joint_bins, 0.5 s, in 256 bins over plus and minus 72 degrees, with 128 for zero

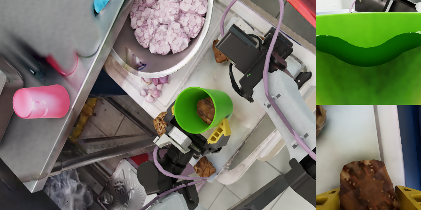R joints 26 108 69 -28 0 1, 380 -46 41, 35 17 -92, 42 -91 0, 54. L joints 0 91 9 80 54 1, 289 94 143, 58 -81 -2, -81 -58 1, 88. Camera 212 -288 960, 14 52 -85, -31 -79 -53

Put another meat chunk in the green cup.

127 122 165 80 107 83 38 128 128 128 128 128 128 128
